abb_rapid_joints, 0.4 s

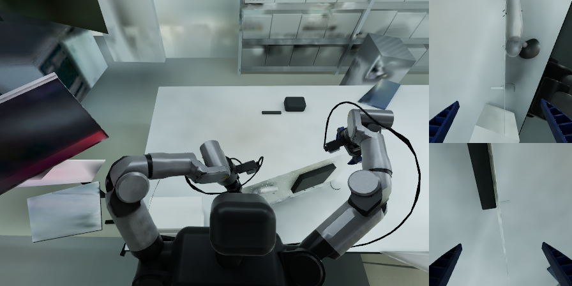R joints 62 -142 -62 -46 64 -82 -26, 467 -525 409, 15 -15 -98, 96 26 11, 102. L joints 27 168 66 -113 -40 -46 -92, 299 -43 409, 14 -31 -94, -92 -39 -1, 102. Camera -103 23 1306, 56 3 -83, 2 -100 -2
T_ROB_R: MoveAbsJ [61.8,-142.0,-62.0,-46.4,63.8,-82.1,-25.7], vmax, fine, tool0;
T_ROB_R: g_MoveTo 102.2;
T_ROB_L: MoveAbsJ [26.6,168.2,65.9,-113.0,-40.0,-46.0,-91.7], vmax, fine, tool0;
T_ROB_L: g_MoveTo 102.2;

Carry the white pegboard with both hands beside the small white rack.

T_ROB_R: MoveAbsJ [60.5,-146.4,-54.1,-41.9,58.3,-81.7,-30.2], vmax, fine, tool0;
T_ROB_L: MoveAbsJ [28.1,170.2,67.1,-110.9,-39.8,-46.1,-91.3], vmax, fine, tool0;
